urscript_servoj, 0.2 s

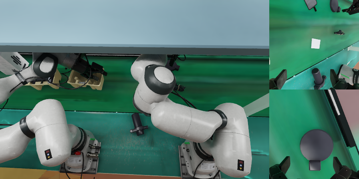R joints -101 -74 101 -115 80 106 -99, 569 -229 74, 1 0 -100, 91 -42 0, 89. L joints -65 -79 87 -158 42 123 -23, 339 221 209, -6 -71 -70, -7 -70 71, 89. Camera -106 -1 931, 46 4 -89, 4 -100 -3
servoj([-1.7644, -1.2955, 1.7556, -2.0101, 1.3906, 1.8525, -1.7256]) # right
rq_move(0) # right
servoj([-1.1397, -1.3795, 1.5264, -2.7591, 0.7296, 2.1394, -0.3946]) # left
rq_move(1) # left

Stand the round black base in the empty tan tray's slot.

servoj([-1.7721, -1.3169, 1.7908, -1.9763, 1.4156, 1.8706, -1.6997]) # right
rq_move(1) # right
